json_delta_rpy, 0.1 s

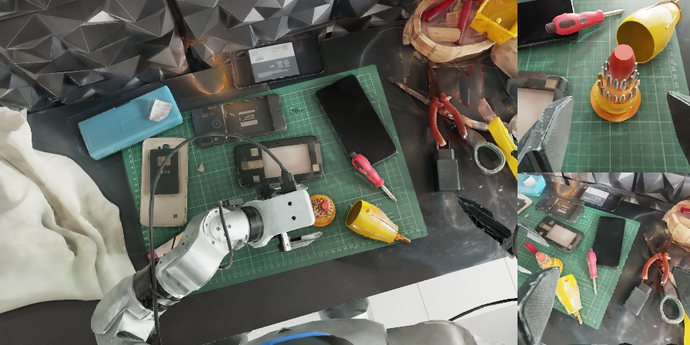R 161 -283 237, 74 32 -59, 36 -93 -6, 82. L 194 -87 54, -1 -80 -60, -100 2 -1, 64. Camera 145 5 822, 16 -5 -99, -27 -96 0

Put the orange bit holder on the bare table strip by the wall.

{"left": {"position": {"x": -0.6, "y": -2.0, "z": -1.2}, "grip": 0.77}}
